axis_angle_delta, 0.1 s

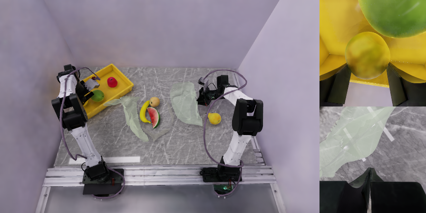R 419 -216 65, 27 74 -61, 81 -52 -27, 0. L 432 502 62, 18 2 -98, -74 -66 -15, 61. Camera -145 56 970, 51 -4 -86, -2 -100 4

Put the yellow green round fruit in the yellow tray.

left position: 0.8 -0.3 -0.8; rotation: -0.42 -0.62 -0.66 2.4; gripper: 4.5
